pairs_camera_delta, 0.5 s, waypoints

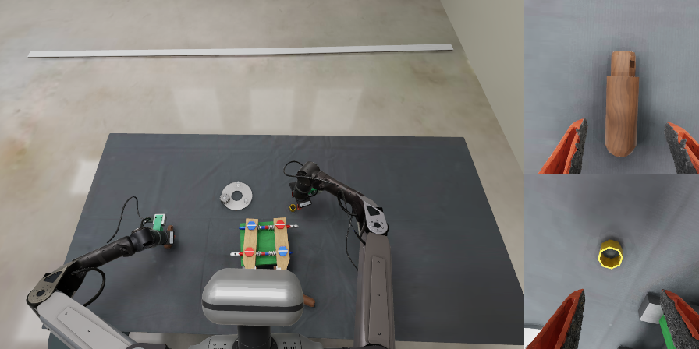R 137 110 1216, -6 49 87, 33 83 -45, 52. L -384 251 1189, 1 16 99, 100 -1 -1, 54. Camera 1212, -2 -50 -87

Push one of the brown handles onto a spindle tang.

R: position x=-3 y=+2 z=+34 rotation rx=-0.2 ry=+0.8 rz=-5.7 grip=+1 | L: position x=+0 y=+0 z=+0 rotation rx=+0.0 ry=-0.1 rz=+0.1 grip=+1
